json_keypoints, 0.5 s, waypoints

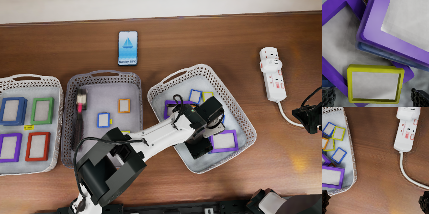R 241 -373 262, 53 23 -82, 25 -96 -11, 88. L 218 -92 44, -3 -21 -98, -91 -41 11, 73. Camera 16 28 905, 36 -1 -93, -4 -100 -1
{"right": {"points": [178.0, -400.1, 359.8, 227.8, -320.8, 267.5, 254.2, -424.5, 255.5]}, "left": {"points": [221.0, -66.2, 161.7, 175.4, -110.6, 49.7, 259.8, -72.4, 39.1]}}

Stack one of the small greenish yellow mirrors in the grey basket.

{"right": {"points": [178.1, -399.9, 359.8, 228.0, -320.8, 267.5, 254.4, -424.4, 255.6]}, "left": {"points": [220.7, -67.3, 157.7, 174.0, -111.0, 45.9, 259.3, -73.9, 35.0]}}
